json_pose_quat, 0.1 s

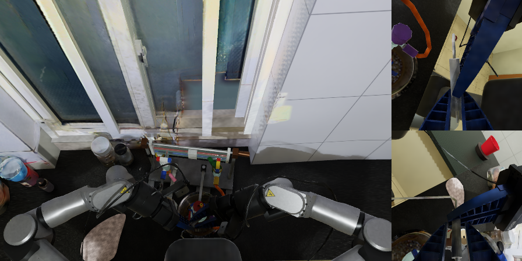R 243 -11 285, -21 84 -50, 49 53 69, 25. L 230 11 278, -33 -72 -62, -65 -30 70, 12. Camera 45 -24 1316, 45 1 -89, -1 -100 -2
{"right": {"position": [0.243, -0.011, 0.285], "rotation": [0.215, -0.176, -0.849, -0.450], "gripper": 0.025}, "left": {"position": [0.230, 0.011, 0.278], "rotation": [0.437, 0.806, -0.398, 0.012], "gripper": 0.012}}

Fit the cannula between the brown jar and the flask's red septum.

{"right": {"position": [0.246, -0.024, 0.291], "rotation": [0.214, -0.175, -0.849, -0.450], "gripper": 0.026}, "left": {"gripper": 0.000}}
